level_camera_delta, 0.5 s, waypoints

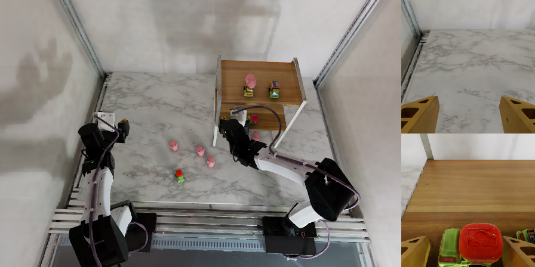R 146 799 503, 3 42 91, 100 0 -4, 59. L -308 766 472, 5 36 93, 100 0 -5, 49. Camera 978, 2 88 48, 100 -2 0

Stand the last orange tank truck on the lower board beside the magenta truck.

R505488451502500501501 L500500500500499500501
